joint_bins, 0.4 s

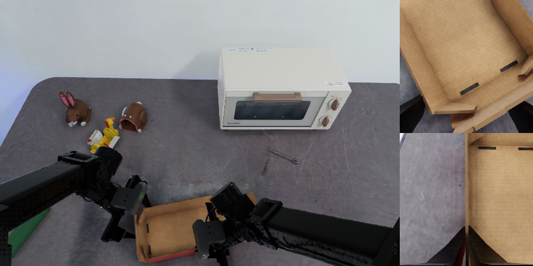R joints 43 95 48 -19 -27 -53, 197 -9 30, -7 59 -80, 98 19 5, 2. L joints -15 101 61 -50 32 94, 267 139 37, -15 -50 -85, -95 31 -1, 82. Camera 3 -5 739, 62 -1 -79, -1 -100 1

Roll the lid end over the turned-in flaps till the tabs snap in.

128 128 128 128 128 128 0 128 128 127 128 127 128 222
